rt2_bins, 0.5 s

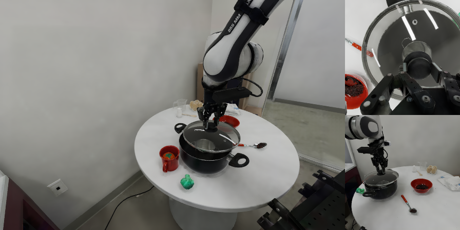R 517 74 186, -3 2 -100, 3 100 2, 45. Camera 137 403 501, 82 -33 -47, -40 -91 -7

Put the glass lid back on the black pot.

0 127 139 130 129 127 128 240
